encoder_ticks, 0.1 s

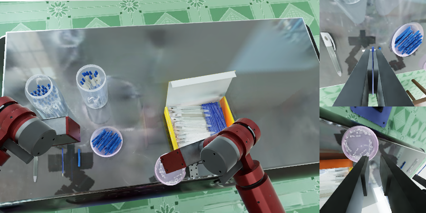R joints 139 -118 77 58 11 -100 14, 421 -136 102, 1 38 -93, -30 89 36, 16. L joints -130 -107 131 -50 -22 83 -42, 503 164 78, 1 -19 -98, 2 -98 19, 1. Camera 284 1 883, 35 -14 -92, -11 -99 11
3625,704,2929,2704,2174,907,2211,16,567,831,3536,1484,1797,2991,1567,1

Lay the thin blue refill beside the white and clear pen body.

3651,713,2835,2614,2147,913,2207,16,529,816,3546,1632,1800,2923,1608,0
